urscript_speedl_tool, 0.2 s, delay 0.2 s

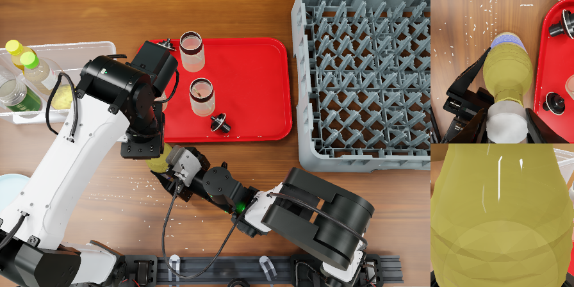R -130 796 217, -83 23 51, 52 -1 85, 64. L -135 670 218, -1 100 -2, -1 2 100, 29. Camera 889, -2 95 31, 100 2 0

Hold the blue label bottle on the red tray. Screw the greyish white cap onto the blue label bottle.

speedl(in_tool([0.000, 0.000, 0.000, 0.00, 0.00, 0.00]), a=5) # right
rq_move(194) # right
speedl(in_tool([0.001, 0.000, 0.054, 0.02, 0.01, 0.02]), a=5) # left
rq_move(184) # left
